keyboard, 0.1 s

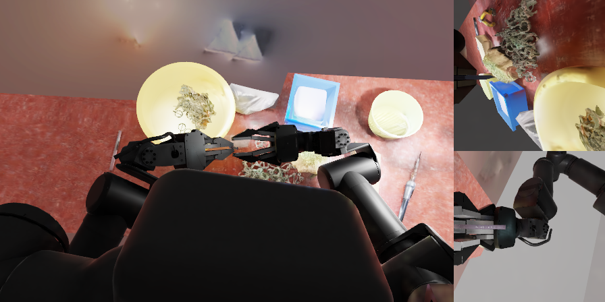R 26 703 238, -99 -11 -11, -7 -35 93, 27. L -3 744 249, 78 56 27, -7 -35 94, 6. Camera 900, 0 95 31, 100 0 0

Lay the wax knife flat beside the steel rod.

R> d8 k1 e1 z5 L> a8 r2 w1 x6
